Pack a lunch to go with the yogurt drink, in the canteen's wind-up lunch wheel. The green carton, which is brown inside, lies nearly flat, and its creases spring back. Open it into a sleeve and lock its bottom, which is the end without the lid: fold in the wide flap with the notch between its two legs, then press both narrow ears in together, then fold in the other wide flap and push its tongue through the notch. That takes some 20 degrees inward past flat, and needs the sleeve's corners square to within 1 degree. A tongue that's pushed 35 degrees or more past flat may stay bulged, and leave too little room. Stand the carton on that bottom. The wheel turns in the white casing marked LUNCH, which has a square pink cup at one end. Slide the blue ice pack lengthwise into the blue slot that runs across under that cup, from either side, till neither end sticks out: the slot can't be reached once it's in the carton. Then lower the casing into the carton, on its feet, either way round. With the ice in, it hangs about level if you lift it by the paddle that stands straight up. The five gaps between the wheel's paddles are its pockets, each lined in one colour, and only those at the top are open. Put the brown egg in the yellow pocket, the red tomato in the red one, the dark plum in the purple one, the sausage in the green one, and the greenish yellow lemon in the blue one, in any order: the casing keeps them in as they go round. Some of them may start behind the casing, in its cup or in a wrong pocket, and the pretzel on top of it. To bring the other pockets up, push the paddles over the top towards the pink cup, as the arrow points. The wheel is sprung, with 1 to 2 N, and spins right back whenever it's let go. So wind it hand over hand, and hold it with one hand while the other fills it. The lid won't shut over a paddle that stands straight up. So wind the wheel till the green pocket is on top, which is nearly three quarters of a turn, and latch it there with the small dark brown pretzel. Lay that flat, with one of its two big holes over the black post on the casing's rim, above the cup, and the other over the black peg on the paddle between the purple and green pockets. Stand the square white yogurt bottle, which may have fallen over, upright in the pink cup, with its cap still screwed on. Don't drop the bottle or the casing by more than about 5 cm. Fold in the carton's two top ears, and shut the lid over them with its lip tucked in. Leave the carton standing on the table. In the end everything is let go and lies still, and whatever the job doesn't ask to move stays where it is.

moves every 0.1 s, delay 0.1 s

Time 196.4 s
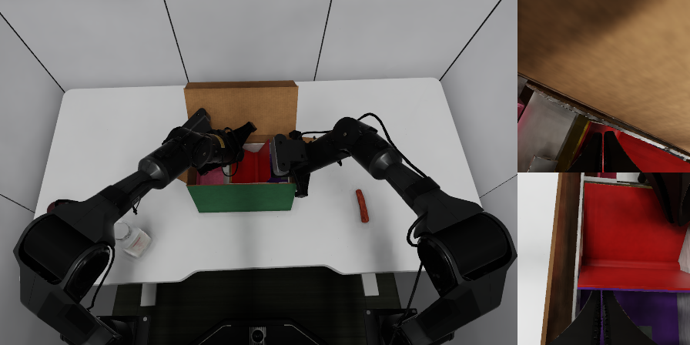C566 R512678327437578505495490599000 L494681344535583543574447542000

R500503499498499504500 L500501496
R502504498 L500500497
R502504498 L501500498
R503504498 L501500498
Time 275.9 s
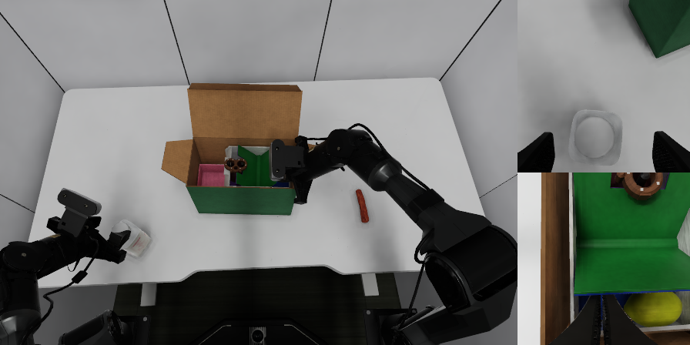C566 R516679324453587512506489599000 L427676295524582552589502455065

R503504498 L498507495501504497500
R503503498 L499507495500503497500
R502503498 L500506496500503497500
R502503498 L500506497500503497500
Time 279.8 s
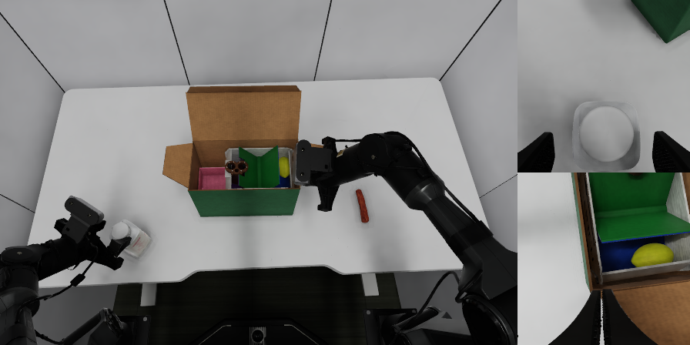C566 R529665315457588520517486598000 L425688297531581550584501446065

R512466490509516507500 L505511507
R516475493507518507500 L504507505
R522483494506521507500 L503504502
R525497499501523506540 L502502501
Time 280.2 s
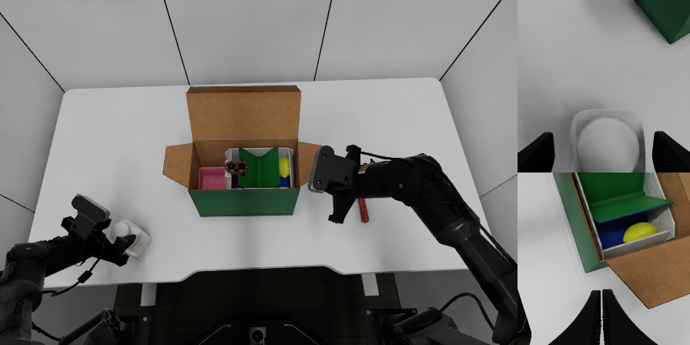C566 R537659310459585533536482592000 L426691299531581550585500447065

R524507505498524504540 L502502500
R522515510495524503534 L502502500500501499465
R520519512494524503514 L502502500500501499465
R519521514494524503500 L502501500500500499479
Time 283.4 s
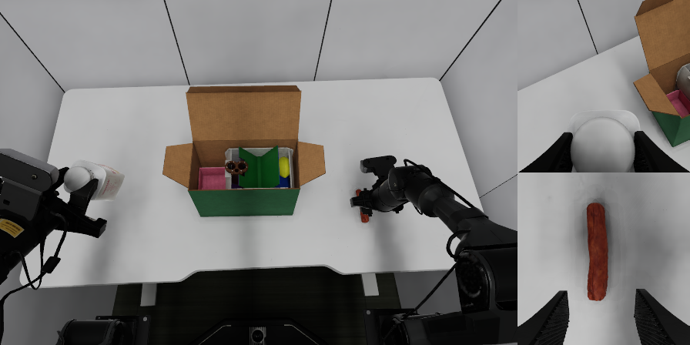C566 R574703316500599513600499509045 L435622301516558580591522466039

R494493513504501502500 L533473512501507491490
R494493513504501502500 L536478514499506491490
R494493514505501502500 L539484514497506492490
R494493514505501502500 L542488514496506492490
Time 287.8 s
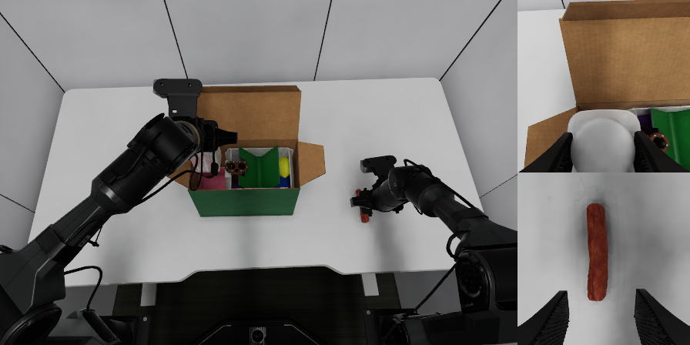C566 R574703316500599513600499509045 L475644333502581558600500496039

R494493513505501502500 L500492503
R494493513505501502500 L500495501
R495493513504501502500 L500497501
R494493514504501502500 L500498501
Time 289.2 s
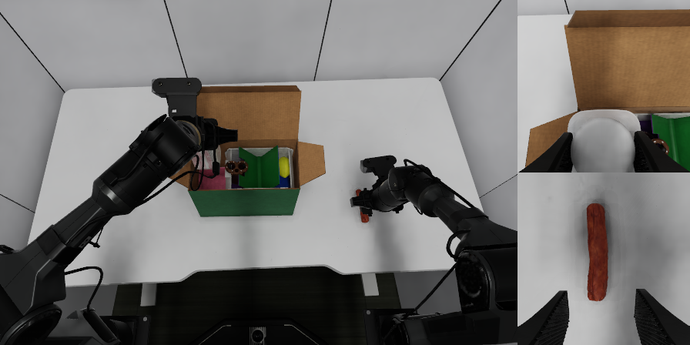C566 R574703316500599513600499509045 L475644333500581559600500500039

R494493513505501502500 L502530498498499502490
R495495511504502502500 L503531499
R497497508503501501500 L504533500
R497497507502501501500 L504535500
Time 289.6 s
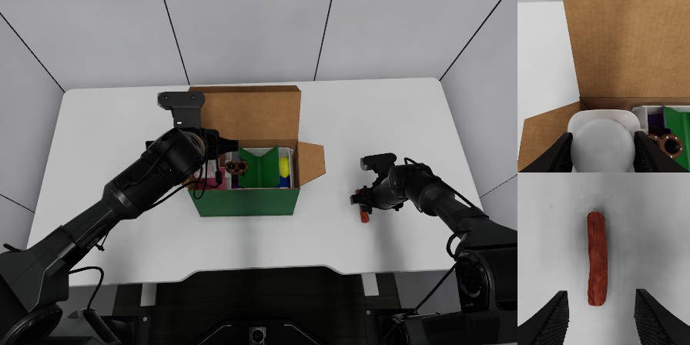C566 R574702317500599515600499509045 L474654332498582558600502501039

R497497507 L504535500
R496497507502501502500 L504535500
R496498506 L503530500
R497498505 L503526500
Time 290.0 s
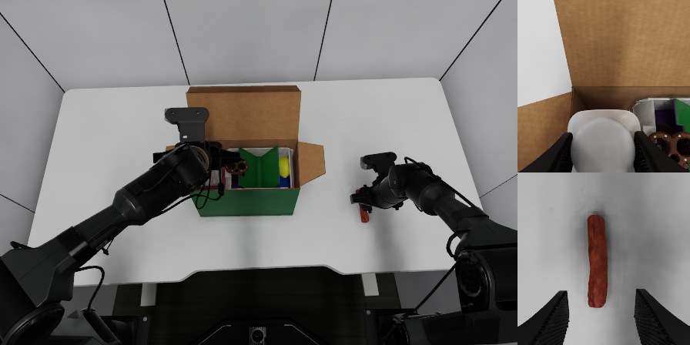C566 R574702318499599516600499508045 L474664332498581558600502501039

R497498505 L502523500
R497498505 L502522500
R497498505 L501522500
R497498505 L501520500
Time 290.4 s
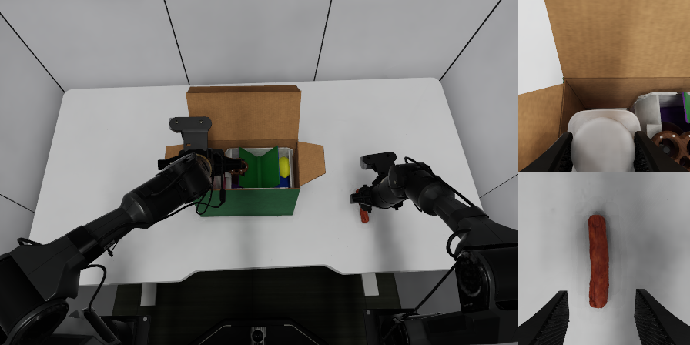C566 R574702318499599515600499508045 L475670332498581558600502501039

R497498505 L500518499
R497498505 L500515499
R498498504 L500514499
R499499502 L500514500
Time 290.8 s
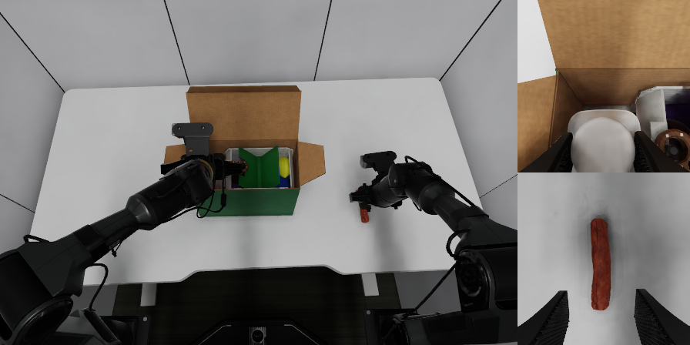C566 R573702319498599516600500508045 L475674332498581558600502501039

L500514500
L499514499
L499510499
L499507499
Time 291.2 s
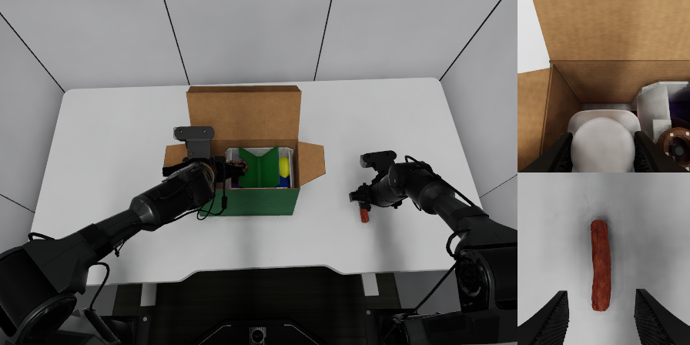C566 R573702319498599516600500507045 L475677332498581559600502501039

L499505499
L499505499
L499505499
L499505499
L499505499
L499504499
L499503499
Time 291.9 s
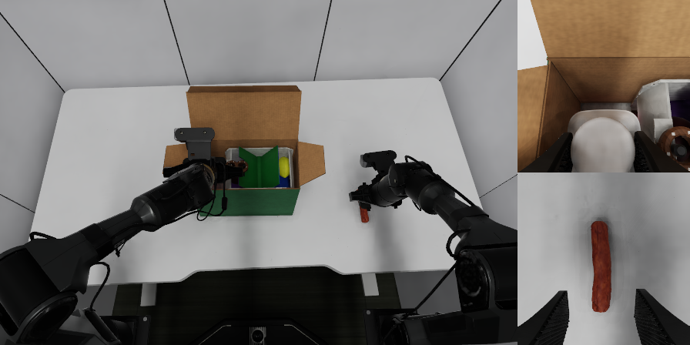C566 R573701319498599517600500507045 L475678332498581558600502500039

hold
hold
hold
hold
R500514502 L500500500499499500514
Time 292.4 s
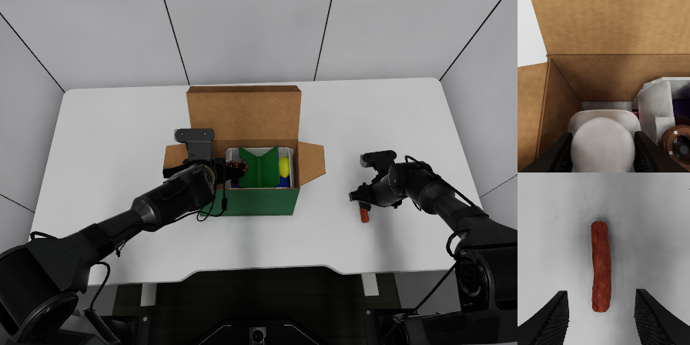C566 R573701319498599517600500507045 L475678332498581558600502501039

R499529503500499500500 L500500500499499500508
R499532502 L500486495
R500530499 L498473489
R500525498 L496462485
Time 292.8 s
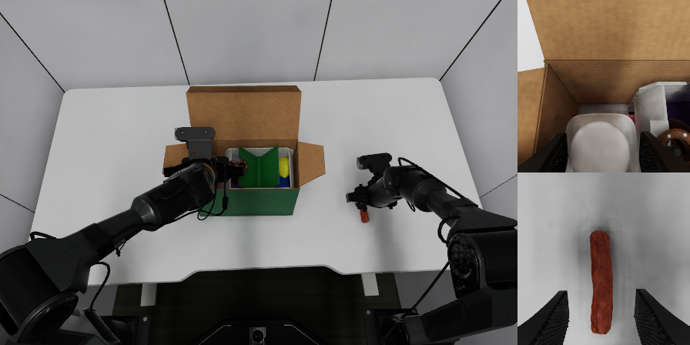C566 R573710321498598518600501508045 L475675333499581559600501501047

R500517497 L498470485
R500516496 L488476486499507501500
R501516496 L477479488500514500500
R501514496 L478484490500514500500
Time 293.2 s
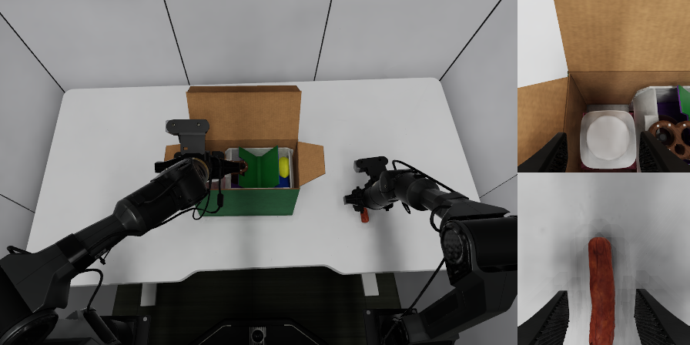C566 R573714322498598518600501508045 L472664329502580560600501495047

R501509495 L475486491500516500500
R500506495 L472487491501519499500
R500504494 L477490492501517499500
R501504494498500499464 L475497491501518498500
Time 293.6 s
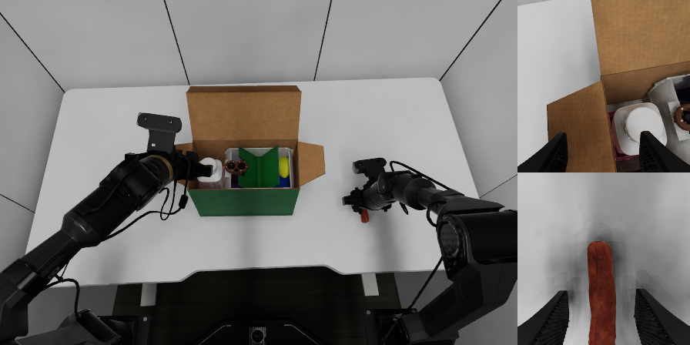C566 R573716322498598518600501508045 L461658328513579560598501478047

R501504494499500499464 L471503491501520498500
R500504494499500500479 L477505492501517499500
R501504494498499499492 L481511493502518498460
R501503494498499499492 L479518494503519497460
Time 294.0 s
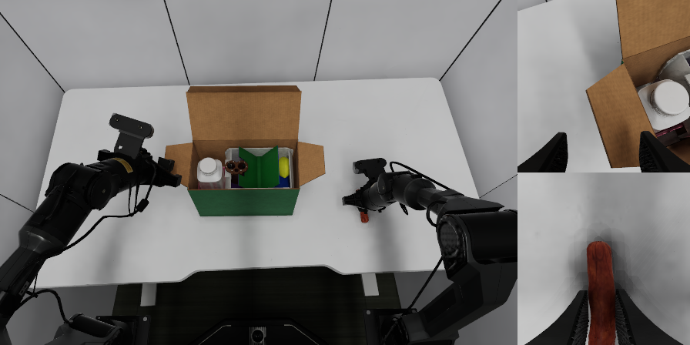C566 R573716322498598519600501507017 L452660326524578557592501461032

R501503494498499499493 L483517495503517497468
R501493493 L491520497504518497487
R501484492 L496522498503518496500
R501480492 L497524497502518497500
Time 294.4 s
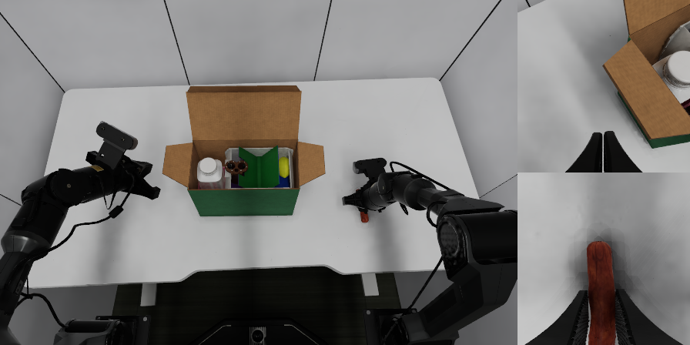C566 R573714322498598519600501507017 L445666325536575555583501444000

R500480493 L507520498500515496500
R500483496 L516514499500512496500
R500485497 L519510500499510496500
R501487497 L519508499499509496500
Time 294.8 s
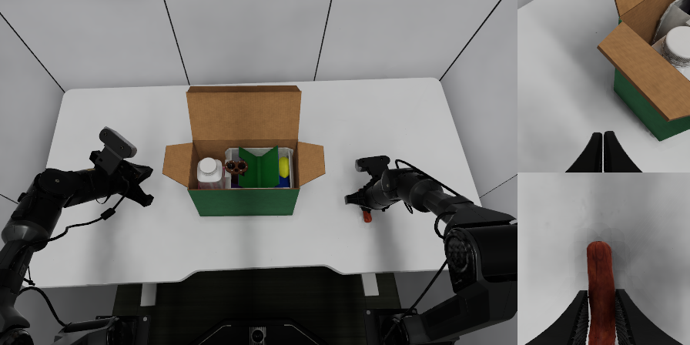C566 R573709321498598518600501508017 L445671326543574552575502434000

R501489497 L518506499499508496500
R500490497 L517505499499507496500
R500490498 L517505499499506496500
R500490498 L517504500499506497500
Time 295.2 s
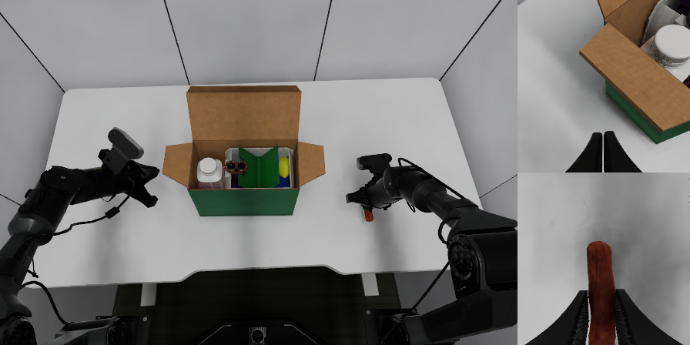C566 R573707320498598518600501508017 L448673326547574549571502430000

R501491498 L515503500499506497500
R501493497 L512501499499504497500
R500495497 L510499500500503496500
R500496498 L509498500500502496500
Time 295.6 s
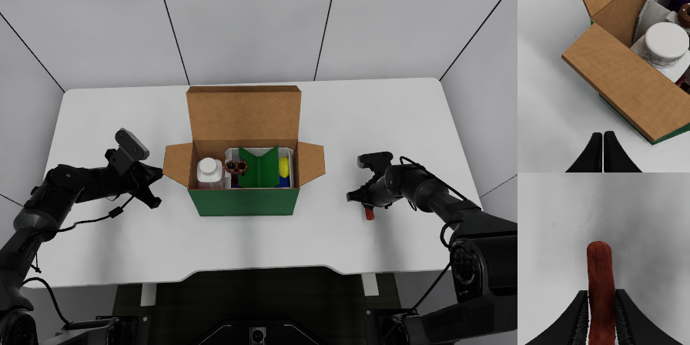C566 R573705321498598518600501508017 L450675326548574547568502427000

R500497498 L508498500500502497500
R501497498 L508499499499501497500
R501497498 L507499499499501497500
R500497498 L507499499499501497500
R501497498 L507499499499501497500
R501497498 L507499499499501497500
R500497498 L507499499499501497500
R500497498 L507499499499501497500
R501497498 L508499498499502497500
R501497498 L506499499499501497500
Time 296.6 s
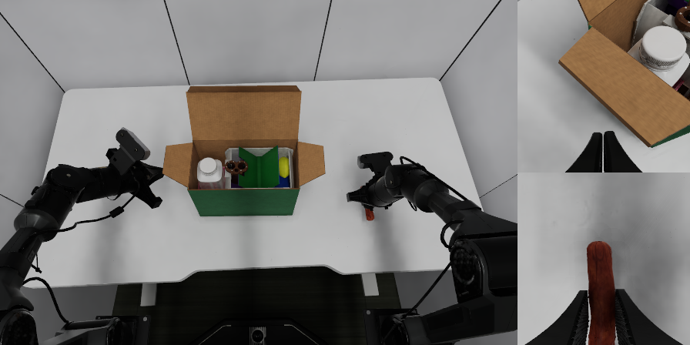C566 R573705320498598517600501508017 L451674327549573547568501427000

R501497498 L504500499
R500497498 L504500499
R501497498 L504500499
R500497499 L504500499
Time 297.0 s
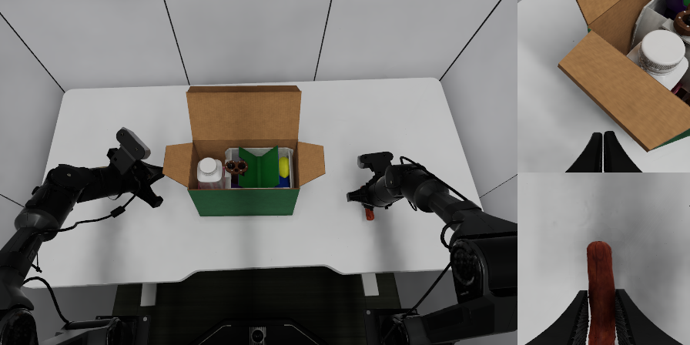C566 R573705321498598518600501508017 L451674327550573547568500427000

R500497499 L503500499
R501498499 L503500499
R500498499 L503500499
R500498499 L503500499
R501498498 L503500498
R501498498 L503500499
R500498498 L503500499
R500498498 L503500498
R488478496505498500490 L503500498
R476458494510497500490 L503500499
R468445491513497500490 L503500499
R467443487513497500490 L503499499
R468444487513498502490 L503500498
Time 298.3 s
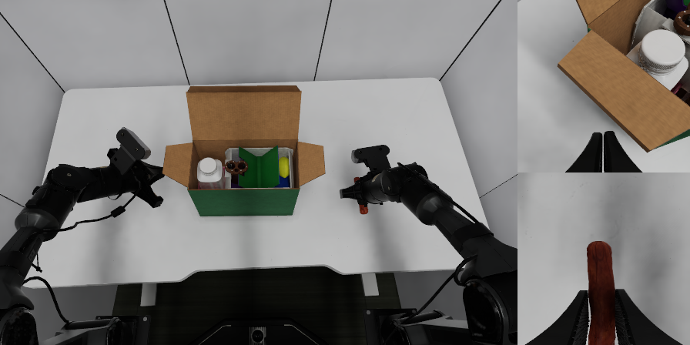C566 R563689319496595531599500512017 L451674327550573547568500427000

R469442490514498503490 L503500498
R468440492515498505490 L503500499
R468439492515498505490 L503500498
R466441494513499506490 L503500498
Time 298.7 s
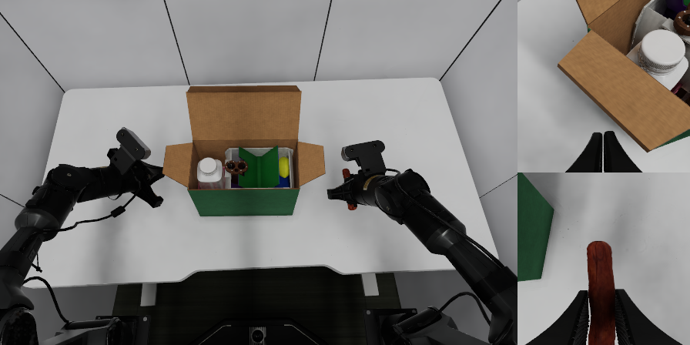C566 R551669316489588547599504516017 L451674327550573547568500427000

R464443496512499507490 L503500499
R464461504507500505490 L503500499
R464477510502501502490 L503500498
R464490515 L503500498
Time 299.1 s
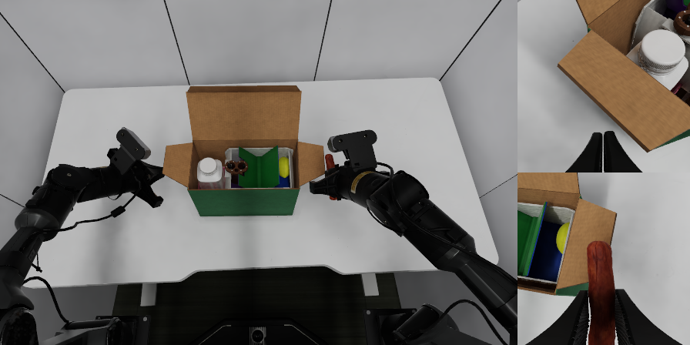C566 R537654317482581555598510518017 L451674327550573547568500427000

R465502518497503497490 L503500499
R466509520496504496490 L503500499
R466512521496505496490 L503500498
R477510515497504496490 L503500498
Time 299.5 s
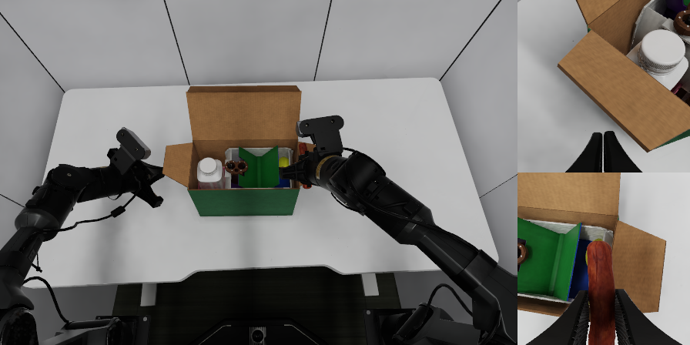C566 R524655323485584552599509514017 L451674327550573547568500427000

R478510515498505497490 L503500499
R475511518499505497490 L503500499
R469513521499506496490 L503500498
R478510515500505497490 L503500498
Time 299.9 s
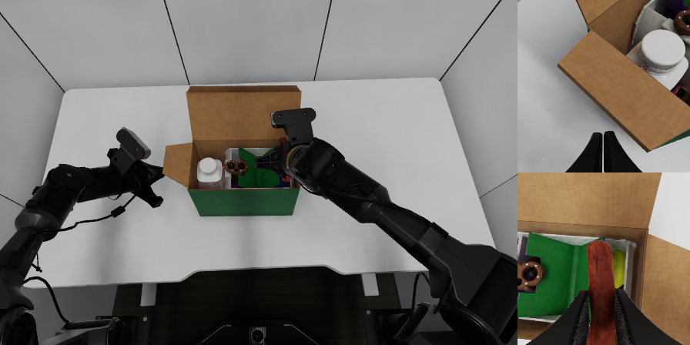C566 R514659329489585551599507509017 L451674327550573547568500427000

R480517511499505496490 L503500499
R480523509498506494490 L503500499
R476529510498507493490 L503500498
R484522506499505494490 L503500498
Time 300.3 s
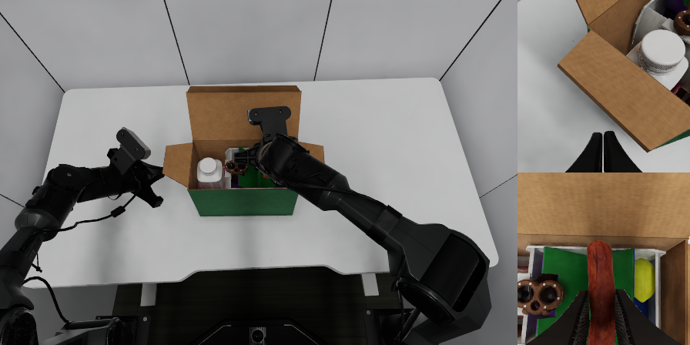C566 R506666332495587549600503503017 L451674327550573547568500427000

R494517503500503496490 L503500499
R501514502 L503500499
R502516502 L503500498
R502521502 L503500498
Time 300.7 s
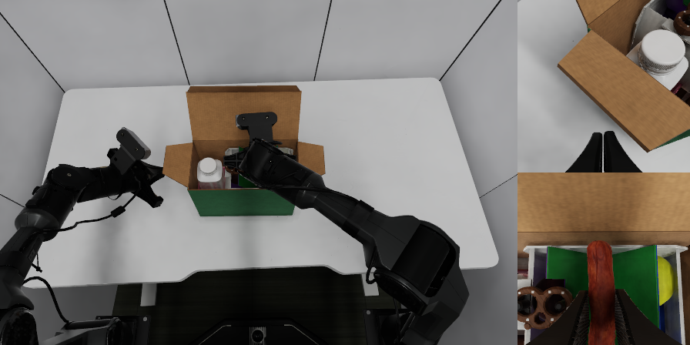C566 R504671333499587549600501500017 L451674327550573547568500427000

R501523502 L503500499
R501524501 L503500499
R501523501 L503500498
R501523501 L503500498
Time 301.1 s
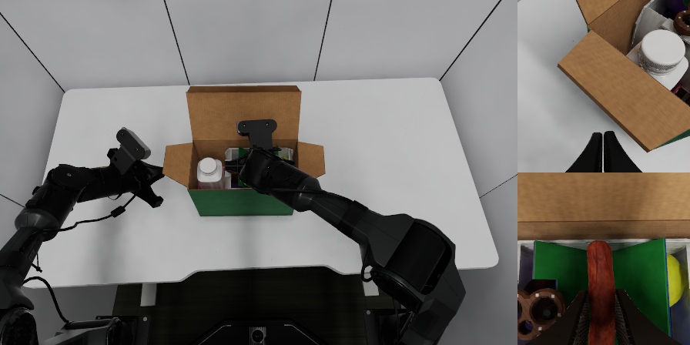C566 R504678333499587549600501500017 L451674327550573547568500427000

R501516501 L503500499
R501510501 L503500499
R501505501501499499514 L503500498
R502504501501499499514 L503500498
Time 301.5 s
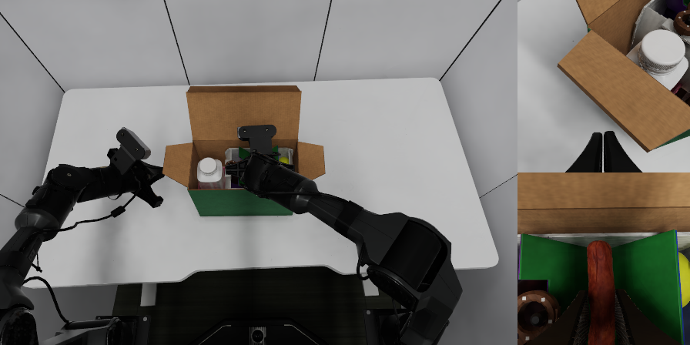C566 R504681333499587549600501500020 L451674327550573547568500427000

R502504500500500498509 L503500499
R503504500 L503500499
R503503500 L503500498
R502503500 L503500498
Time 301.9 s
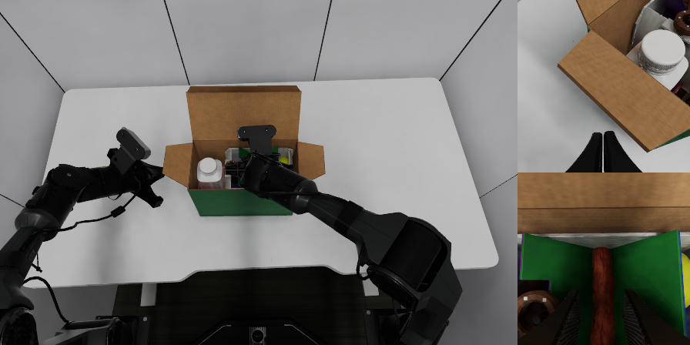C566 R504681333499587549600501500029 L451674327550573547568500427000

R503503501 L503500499
R503503501 L503500499
R503481500 L503500498
R503459500 L503500498
R516452497502495499500 L503500499
R528453492503490500500 L503500499
R536466491504486500500 L503500498
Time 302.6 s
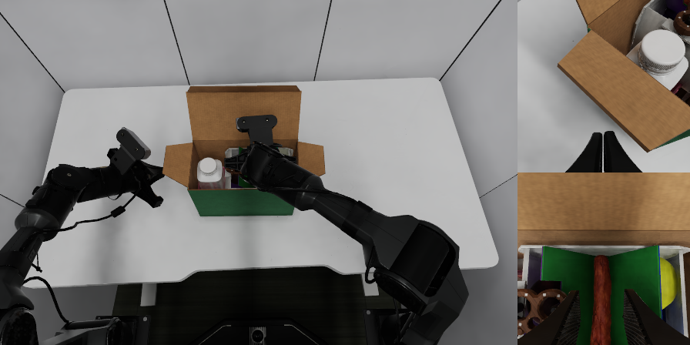C566 R507668332496586551600502505029 L451674327550573547568500427000

R541478492504485500500 L503500498
R536486493504486501500 L503500499
R535487493504485501500 L503500499
R536486493505484501500 L503500498
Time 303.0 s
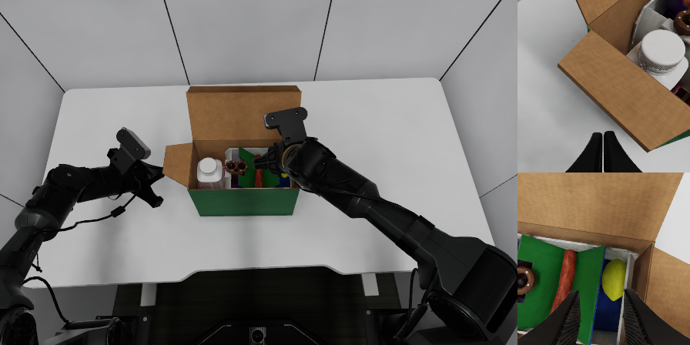C566 R520661330487584553598503521029 L451674327550573547568500427000

R533487493505485501500 L503500498
R535490493505485501471 L503500499
R537494492505484501471 L503500499
R534497493505485501486 L503499499
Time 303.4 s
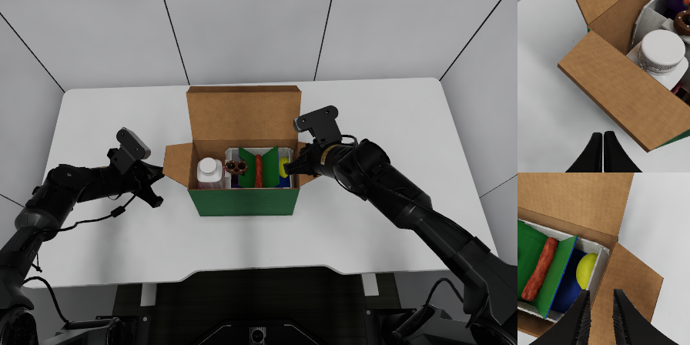C566 R532657328476581553593503537000 L451674327550573547568500427000

R531508493505485502500 L503500498
R530518493506484502500 L503500499
R526520494505485501500 L503500499
R520525496506485501500 L503500498
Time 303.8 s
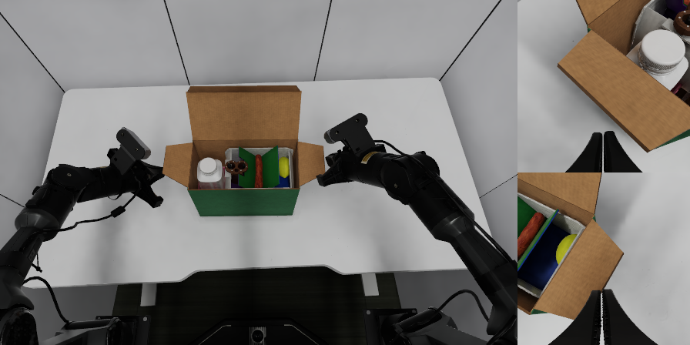C566 R543661325465579551585503553000 L451674327550573547568500427000

R515528498506485502500 L503500499
R512529498506486502500 L503500499
R507520499504491501500 L503500498
R497515502503493500500 L503500498
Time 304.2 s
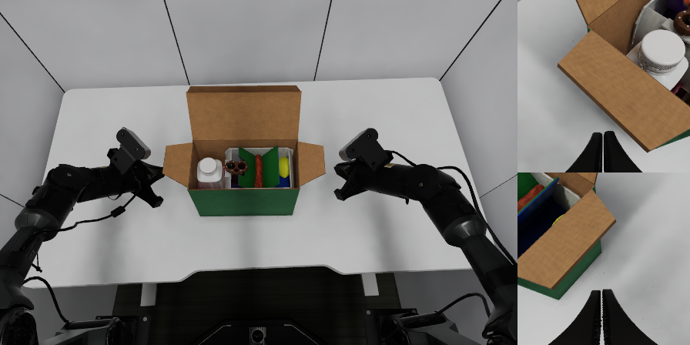C566 R547669324455574550575501566000 L451674327550573547568500427000

R491513504502494501500 L503500498
R489513504501494501500 L503500499
R488513502500495501500 L503500499
R489512501500496500500 L503500499
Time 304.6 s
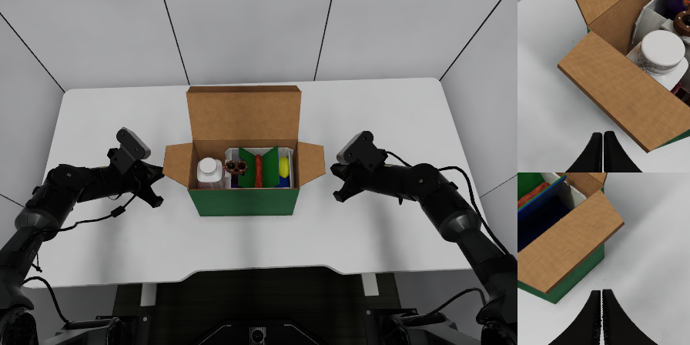C566 R544671326451573549571501570000 L451674327550572547568500427000

R491511500500496500500 L503500498
R492511500500496500500 L503500498
R492511500499497500500 L503500498
R492511500499497501500 L503500498
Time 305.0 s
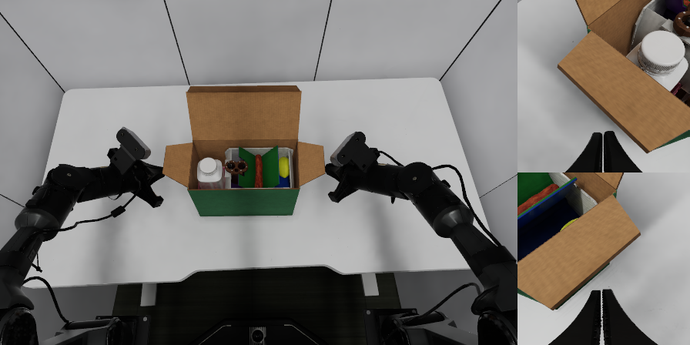C566 R542673327449572548568500573000 L451674327550572547568500427000

R494509499 L503500498
R497507498 L502500499
R498506498
R499506497
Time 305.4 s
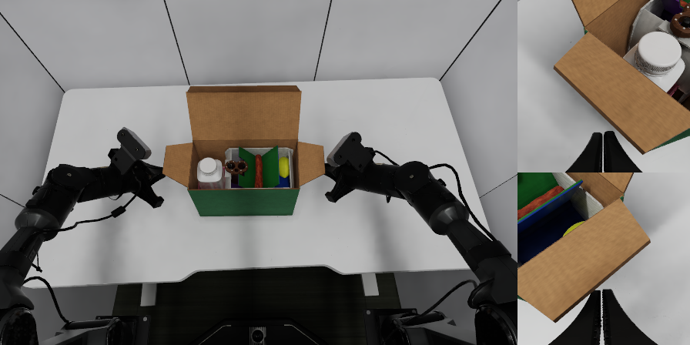C566 R540673327448571547567500574000 L452674326551572547568499427000

R499506497
R499506498
R500506498
R500506498
R500506498
R499506497
R500506498
R500506498
R500506497
R500506498
R500506498
R500506497
R500506498
R500506498
R500506497
R500506498
R500506498
R500506498
R500506498
R500506498
R500505498
R500503498
R500502499
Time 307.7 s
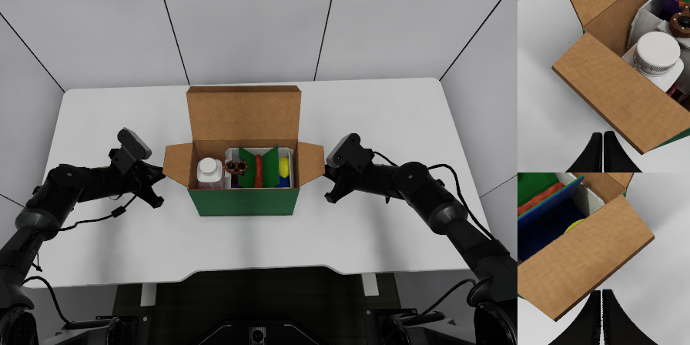C566 R540674327448572546567500575000 L452674326551572546568499426000

R500502499
R490487498 L510487500
R480471498 L520473500
R474466499 L526471499
R473468499 L526475497
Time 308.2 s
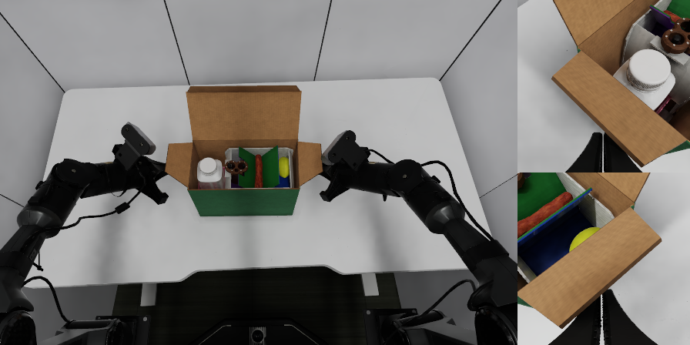C566 R535669328448572547567501574000 L457668327552572546567499426000

R473479498 L525485497
R473485498 L525490498
R471490499 L527493499
R468492501 L529494501
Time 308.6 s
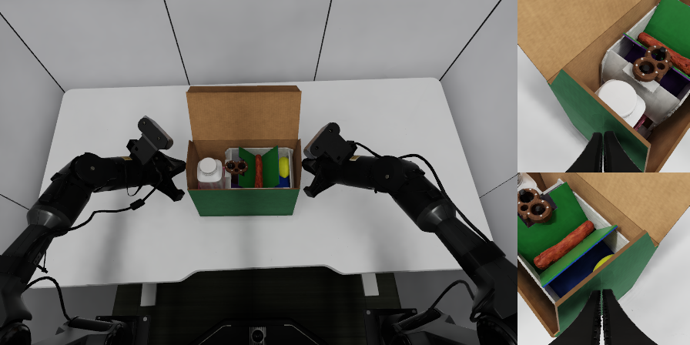C566 R526665326448573545567501575000 L467665326552573544567498425000

R471500502 L526501502
R474506503 L523509503
R478514503 L519517503
R480518503 L517522502
